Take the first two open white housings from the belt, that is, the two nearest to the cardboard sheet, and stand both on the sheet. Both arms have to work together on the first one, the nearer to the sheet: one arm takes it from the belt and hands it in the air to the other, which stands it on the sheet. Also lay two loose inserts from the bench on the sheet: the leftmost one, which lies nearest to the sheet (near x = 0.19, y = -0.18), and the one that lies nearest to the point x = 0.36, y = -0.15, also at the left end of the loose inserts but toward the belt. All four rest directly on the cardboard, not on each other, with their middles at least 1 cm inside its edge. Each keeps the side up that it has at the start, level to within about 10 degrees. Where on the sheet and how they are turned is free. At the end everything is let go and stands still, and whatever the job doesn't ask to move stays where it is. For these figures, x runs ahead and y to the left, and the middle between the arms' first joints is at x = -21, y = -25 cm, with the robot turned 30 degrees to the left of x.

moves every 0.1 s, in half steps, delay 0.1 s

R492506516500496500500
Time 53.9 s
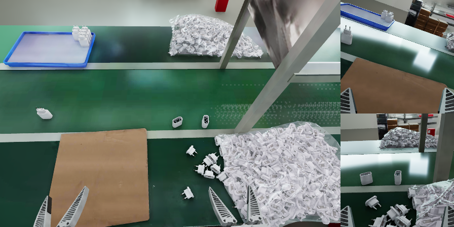C558 R551665279494542591600504505119e539621118 L424664273496537593594470516119e445620112

R485512532500492500500
R473524565499486498491
R463532588499482498491
R455532610500478497488
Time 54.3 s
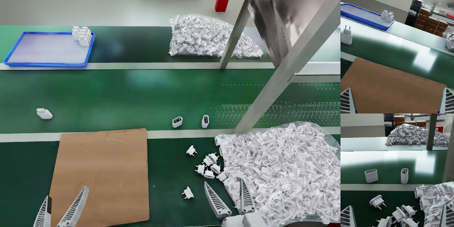C558 R546671289486544589599504513110e544634129 L424664273496537593594470516119e445620112

R452532620502478496492
R453530624503476498488
R447532624502476499493
R449534622500476497489
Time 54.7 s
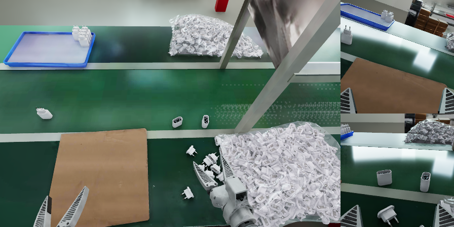C558 R536679311473545585596503529094e553653154 L424664273496537593594470516119e445620112

R448534621500476497492
R452532620500476497488
R452528620502476499493
R461522605502482499493
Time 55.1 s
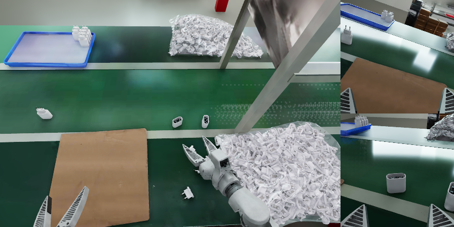C558 R525689333459547579589502545078e559660179 L424664273496537593594470516119e445620112

R468518589502486499500
R476512563502492499500
R485506545
R490502523
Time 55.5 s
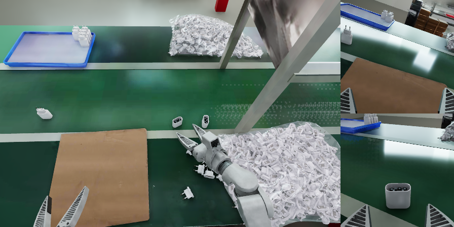C558 R520693346455547576586502550074e560661194 L424664273496537593594470516119e445620112

R496498511
R498498504
R498498501
hold
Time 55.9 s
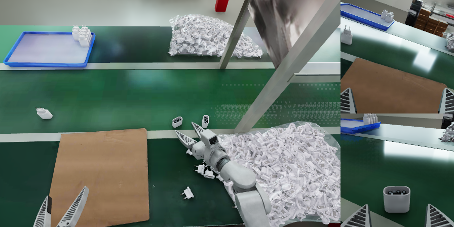C558 R520693347455547576587501550074e559661197 L424664273496537593594470516119e445620112

R492508512
R485516522
R479524537
R473528547
R476522544
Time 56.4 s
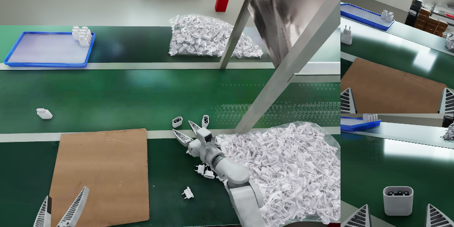C558 R515698353455547576586501550074e557660201 L424664273496537593594470516119e445620112

R481514538
R488508527
R491506520
R496502511500502500495
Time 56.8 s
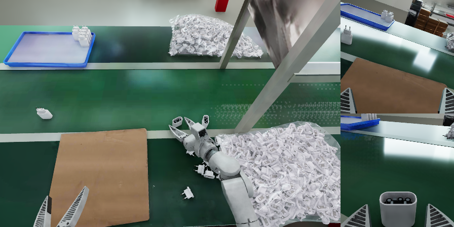C558 R513701359455547576586501550074e554660206 L424664273496537593594470516119e445620112

R498500504500502500495
R498500501500500500491
R500502500500500500491
R500502500500500500491
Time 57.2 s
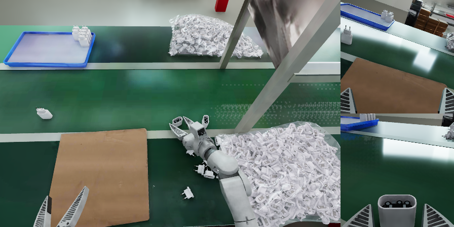C558 R512701359456546577587501550061e553659207 L424664273496537593594470516119e445620112

R499500498500500500491
R499500498500500500491
R500500500500500500491
R500502500500500500495
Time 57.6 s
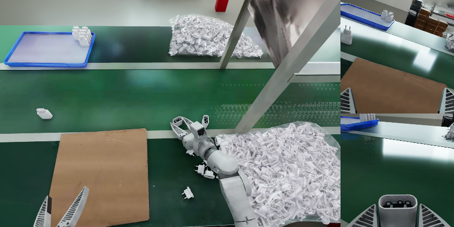C558 R512700359456546577587501550053e553659207 L424664273496537593594470516119e445620112

R502502499500500500495
R499488498500500500495
R500474500500500500505
R502458499
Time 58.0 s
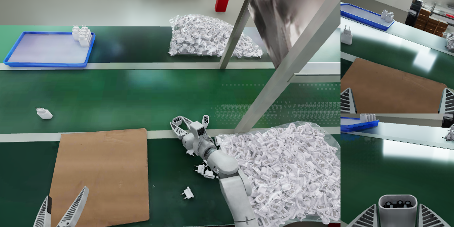C558 R512698359455546577587501550053e553659207 L424664273496537593594470516119e445620112

R506448501
R507454502
R505464503
R505480503
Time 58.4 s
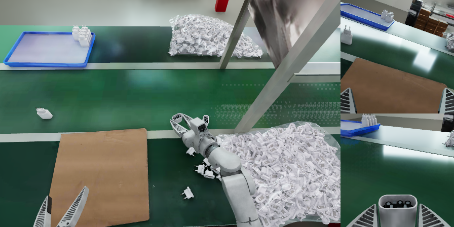C558 R511691359456547577587501550053e554659207 L424664273496537593594470516119e445620112

R508490504
R508494504
R507494502
R505494503
R505496503
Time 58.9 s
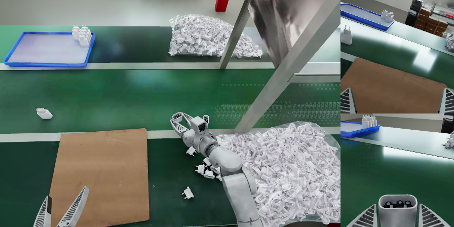C558 R512690359456546577587501550053e554659208 L424664273496537593594470516119e445620112

R504498502
hold
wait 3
R489498493500496500500 L510500510497508500500
R480496485 L520500522496518498500
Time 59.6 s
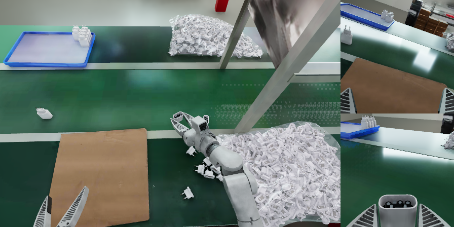C558 R512689359455546576586501550053e554659207 L424665273497538592594470515119e441624115

R461490470500490500500 L540494544493532495485e412598562
R441494455498486501500 L553490560491542495485e381630607
R427496443497482500500 L560486570490550497483
R418496435499480498500 L561484574491552495490
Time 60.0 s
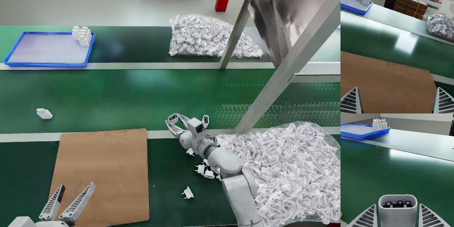C558 R502686352449546572582501557053e555660205 L433666282523546586594466492097e423639131

R415496432500480500500 L558482576491552495483
R415500432500480500500 L553482576490550497490e287468656
R414504430499480498500 L543494573487552500484e294428661
R416506429499478498500 L538496577486554501490e323402679
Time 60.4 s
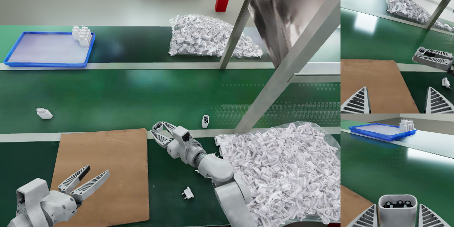C558 R485685339439546565573501568053e555660202 L447665293555549568583458463074e395644162

R417506431499478498500 L519492566485538517489
R417504433500480500500 L510488551487522528495
R422502437500482500500 L504488540486512537493
R427504440500482500500 L494488538485508540500e448358631
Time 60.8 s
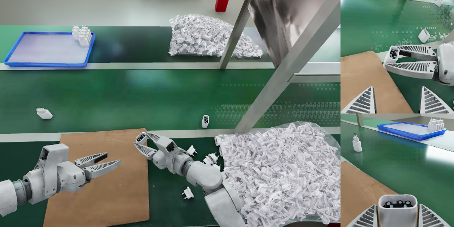C558 R469685327431546555563502578053e555661199 L454666301560564548579463451061e373624193

R439502452502486499500 L491486537487506541495e462338632
R450500463502488499500 L478472553492502542500
R463498473500492500500 L484464556494504541494
R474498480500494500500 L498456558494506538500e539390635
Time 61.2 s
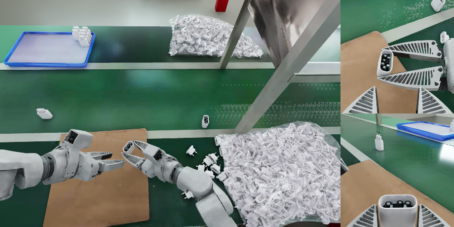C558 R460686319426546549557502582053e555661198 L455670303542585533584478451053e371600219

R483498488 L507458553493508539494e555388633
R491498495 L508458555493506539500e571362625
R495500497 L515462557496506531500
R493500495 L515468557500504526500e577396577
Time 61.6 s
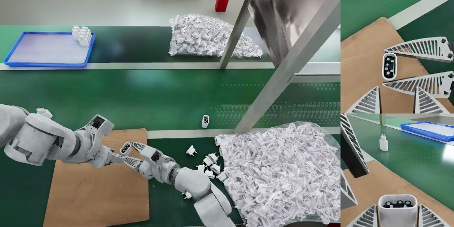C558 R458686318426546548556502583053e554661199 L456670308520595522585494447047e381583240

R493500495 L518490542503502513500
R495500497 L518502532
L507510512
L504508499e505492503
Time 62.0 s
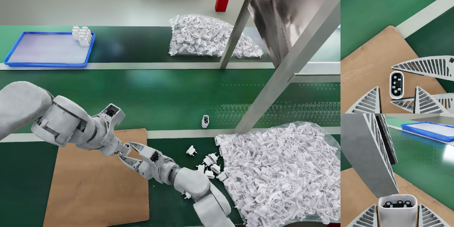C558 R458686317426546548555502583053e554661198 L458670314515596523584500446047e388574248

Le504488502
L501494507
L499496506
hold
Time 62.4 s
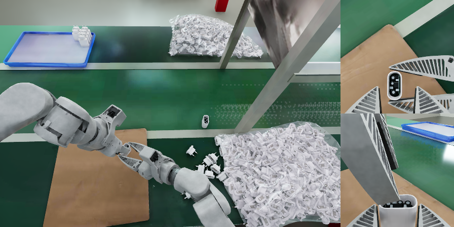C558 R457686317426546548555502583053e554661198 L459671313515596523584499446047e389573248

hold
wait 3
L501518507
L501536514
L505546509
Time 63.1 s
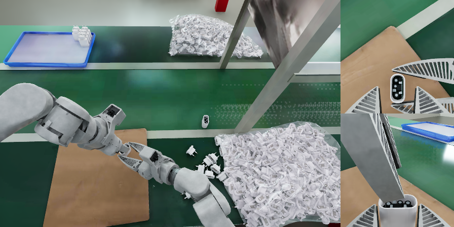C558 R457686317426546548555502583053e554661198 L458673316515596524585500447047e389574249

L508548504e514500512
L508544501497502500495e514490512
L508524514502502499495
L507510509500500500491
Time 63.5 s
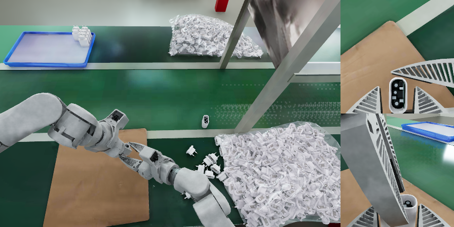C558 R457686317426546548555502583053e554661198 L459682318515596523584500446042e391576250

L506506498497500500491
L503502498500500500491
L503500498500502500491
L502500499500500500491
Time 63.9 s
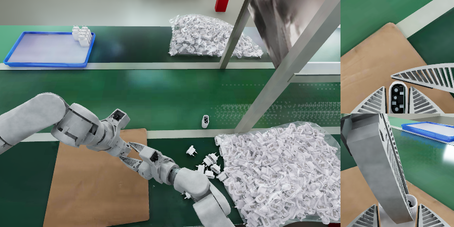C558 R457686317426546548555502583053e554661198 L460683317515596522584499446027e392576251

L499500498500500500491
L499500498500500500495
L500500500500500500495
L500500500500500500495
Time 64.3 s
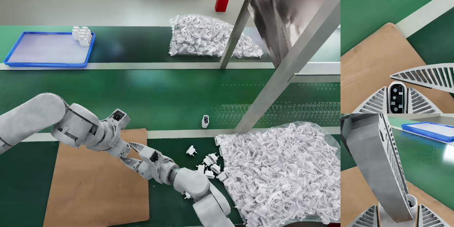C558 R457685317426546548555502583053e554661198 L460683317515596522584499446026e392576251

L500500500500500500505
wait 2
R500500500500500500514
R500500500500500500514
R500500500500500500509
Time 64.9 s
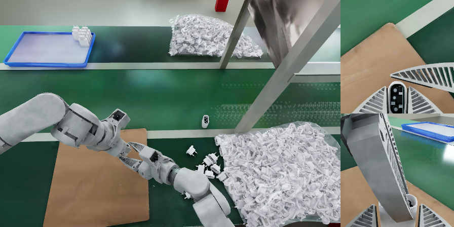C558 R457686317426546548555502583064e554661198 L460682317515596522584499446026e392576251

hold
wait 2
R514492492
R529484482
R550474470
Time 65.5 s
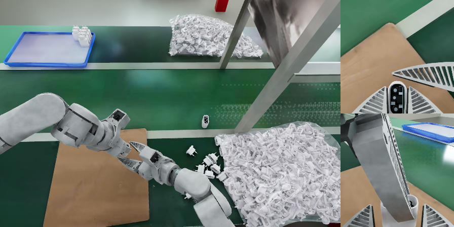C558 R460684316426546548555501583065e556661196 L460682317515596522584499446026e392575251

R561470461 Le506472501
R587484487496518498500 Le507466502
R609500518495534497500 L503486513
R615510536492544496500 L482498499502496499500
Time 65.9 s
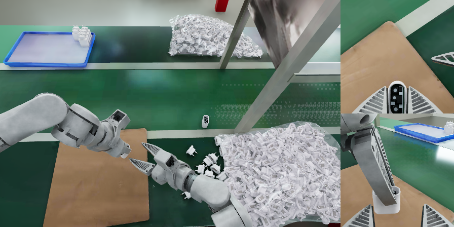C558 R477679315432548556565502576065e559661190 L460682318515596523584499446026e391573250

R616514546490548497500 L460510488498494501500
R613512548492548499495 L429514482498486501500e460486466
R614510550492548499495 L406518475500480500500
R615510552492548499494 L400520477500478500500
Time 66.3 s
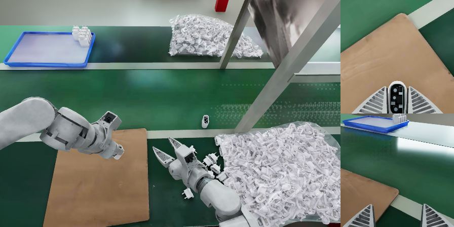C558 R501682325456553573586503550060e550662185 L448684315513596524588500453026e386573245

R615508552493550498500 L405528476499478498500
R615504554493550498500 L442544482499486498500
R615506554492548499500 L480554488
R613506556494548499500 L503548488
